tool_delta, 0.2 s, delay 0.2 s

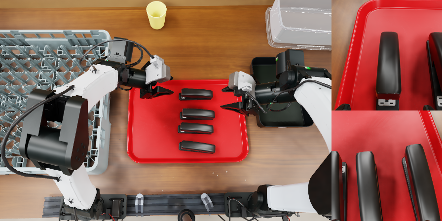R 178 635 241, -78 62 11, 15 1 99, 52. L 10 675 304, 88 47 2, 2 -1 -100, 47. Camera 785, 0 95 31, 100 0 0

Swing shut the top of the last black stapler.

done
